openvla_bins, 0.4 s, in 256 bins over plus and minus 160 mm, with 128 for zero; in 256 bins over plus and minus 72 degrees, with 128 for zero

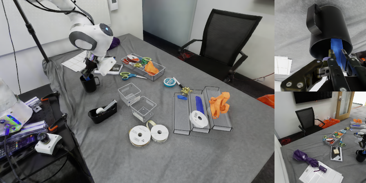R -303 -94 868, -49 51 71, -34 63 -70, 16. Camera 624, -5 -74 -68

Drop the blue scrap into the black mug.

128 128 128 128 127 128 1
